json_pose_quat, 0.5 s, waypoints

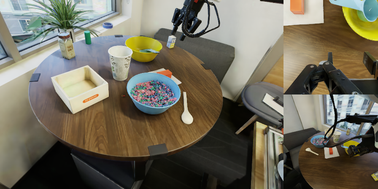R 626 -177 126, 16 25 -96, 89 -46 3, 57. Camera 421 514 392, 33 -66 -67, -85 -52 10
{"arm": {"position": [0.626, -0.177, 0.126], "rotation": [0.064, -0.842, -0.518, -0.135], "gripper": 0.057}}

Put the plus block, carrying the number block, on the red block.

{"arm": {"position": [0.691, -0.297, 0.118], "rotation": [-0.033, -0.841, -0.537, 0.054]}}
